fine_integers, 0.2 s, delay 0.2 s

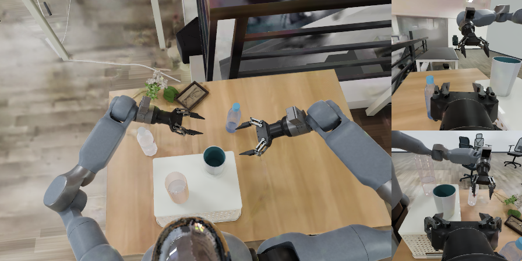R 402 -189 313, 3 82 -57, 100 -3 1, 94. L 499 -71 272, -22 -94 -26, -97 23 0, 61. Camera 37 -15 1250, 41 -3 -91, -11 -99 -2
40235,-18878,31325,-16688,-16215,-8874,9370,49895,-7100,27242,12082,-15228,9198,6105

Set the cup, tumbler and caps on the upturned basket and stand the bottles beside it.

44445,-22689,27837,-17070,-15976,-8936,9342,52665,-9426,26811,12386,-15305,9180,6064
